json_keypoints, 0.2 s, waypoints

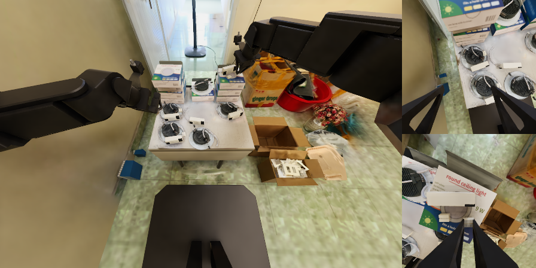R 770 -160 140, 23 10 -97, 43 -90 1, 15. L 531 227 150, 49 -10 -87, -21 -98 -1, 93. Base. Camera 221 27 463, 51 0 -86, 0 -100 0
{"right": {"points": [742.5, -171.9, 255.7, 763.0, -143.8, 139.5, 777.9, -175.3, 139.8]}, "left": {"points": [472.1, 238.7, 254.1, 519.2, 171.7, 149.7, 542.6, 282.4, 150.5]}, "base": [0.0, 0.0, 0.000]}

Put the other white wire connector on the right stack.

{"right": {"points": [743.1, -172.3, 251.2, 764.7, -146.2, 135.1, 777.5, -173.3, 135.3]}, "left": {"points": [472.1, 238.9, 254.0, 519.1, 171.2, 149.6, 542.7, 283.5, 150.5]}}
